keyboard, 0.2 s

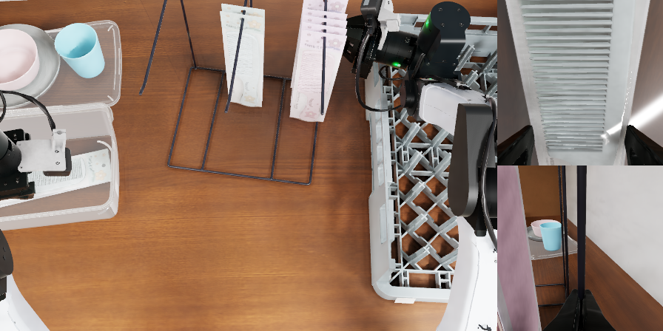R 123 719 518, -95 0 30, 30 -3 95, 4. L -384 868 315, -1 100 1, 21 1 -98, 60. Camera 892, 0 93 37, 100 0 0

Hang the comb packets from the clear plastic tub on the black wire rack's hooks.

R> x4 L> r3 x41
